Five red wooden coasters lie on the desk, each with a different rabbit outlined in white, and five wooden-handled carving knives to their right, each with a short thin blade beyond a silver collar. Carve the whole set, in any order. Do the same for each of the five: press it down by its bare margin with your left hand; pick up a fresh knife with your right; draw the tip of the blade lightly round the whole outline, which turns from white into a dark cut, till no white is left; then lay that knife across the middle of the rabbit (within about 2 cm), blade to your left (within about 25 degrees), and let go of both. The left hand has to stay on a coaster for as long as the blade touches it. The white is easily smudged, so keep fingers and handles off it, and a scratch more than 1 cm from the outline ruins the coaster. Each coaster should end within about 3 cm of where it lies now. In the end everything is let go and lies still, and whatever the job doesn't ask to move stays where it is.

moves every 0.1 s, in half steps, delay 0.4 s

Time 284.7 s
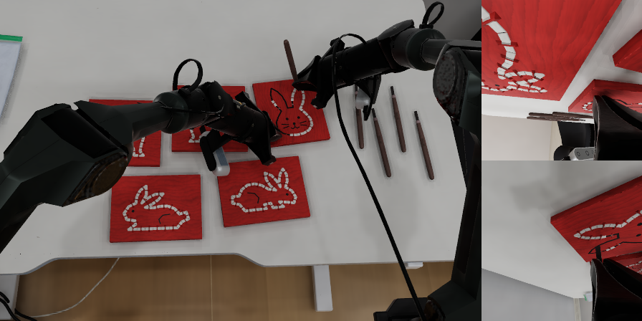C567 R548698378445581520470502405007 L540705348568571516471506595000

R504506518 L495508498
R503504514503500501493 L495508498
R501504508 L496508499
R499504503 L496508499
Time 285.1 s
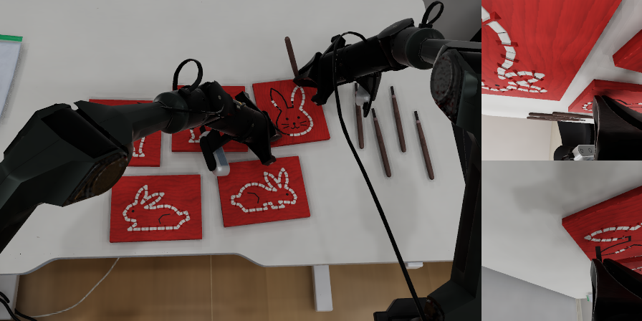C567 R549699381445581521469504405007 L540705348568571516471506595000

L496508499
R499496503 L496508499
R499494504 L496508499
R499492504 L496508499
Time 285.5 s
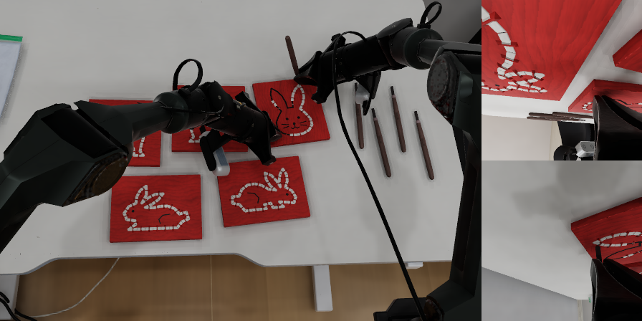C567 R550701383445581522469505405007 L540705348568571516471506595000

R499494504 L496508499
R499494503 L496506499
R499494503 L496506499
R498496501 L496508499
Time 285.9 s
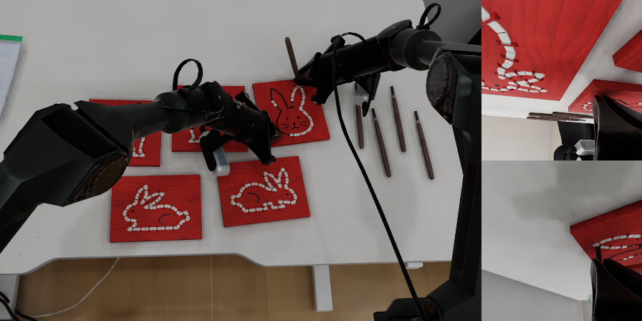C567 R550702382445581522469505405007 L540705348568571516471506595000

L496508499
L496508499
L496506499
L496506499
L496508499
R498504501 L496508499
R496510501497500499493 L496508499
R495514498 L496508499
R494520489 L496508499
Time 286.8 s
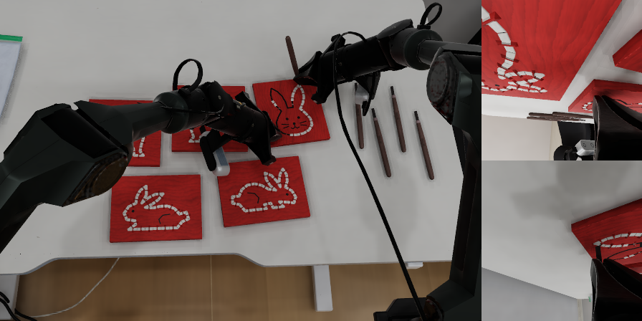C567 R550702383445580522469505405007 L540705348568571516471506595000

R490524478493498498493 L496508499
R487522470491498499493 L496506499
R487522470491498499493 L496506499
R487520470491498499493 L496508499
R489516474493498498493 L495508498
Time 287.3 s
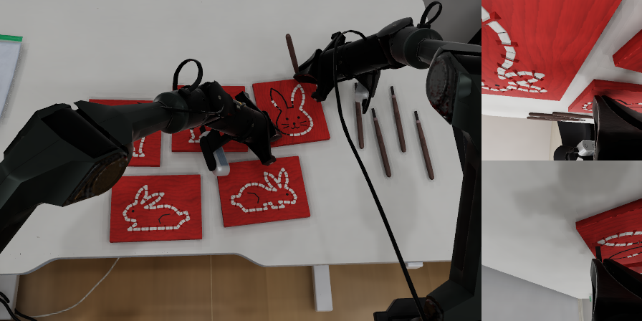C567 R550701384445580523469506405007 L540705348568571516471506595000

R488514472493498498493 L496506499
R487514470491498499493 L496508499
R489514470491498499493 L496508499
R491514469491498499493 L496508499
